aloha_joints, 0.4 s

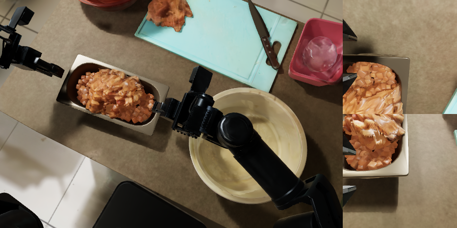R joints -62 -13 75 -83 -145 31 -60, 399 151 103, 2 50 -86, 14 -86 -50, 46. L joints 76 95 64 -74 98 72 -27, 344 510 104, 19 -47 -86, 15 -85 50, 47. Camera 224 25 902, 22 12 -97, 49 -87 0
[1.331, 1.656, 1.119, -1.296, 1.707, 1.264, -0.476, 0.44, -1.076, -0.232, 1.317, -1.456, -2.539, 0.544, -1.047, 0.43]

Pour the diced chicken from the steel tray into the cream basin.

[1.393, 1.703, 1.085, -1.289, 1.808, 1.170, -0.416, 0.43, -1.073, -0.193, 1.346, -1.362, -2.494, 0.570, -0.978, 0.42]
